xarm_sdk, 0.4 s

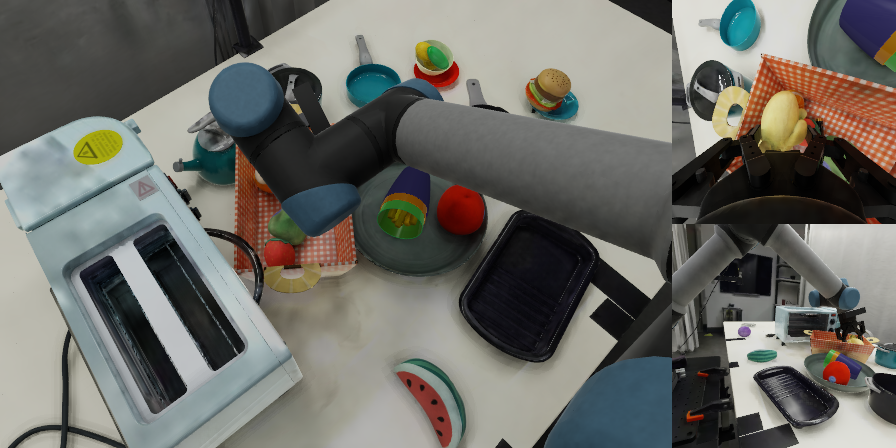R 788 32 77, 25 -28 -93, -92 21 -32, 66. Camera 410 249 677, 35 -30 -89, -65 -76 0
arm.set_servo_cartesian([788.3, 32.4, 76.7, -161.2, -12.1, -107.0])
arm.set_gripper_position(662)

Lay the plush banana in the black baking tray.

arm.set_servo_cartesian([790.6, 31.7, 77.3, -161.2, -12.2, -107.0])
arm.set_gripper_position(180)
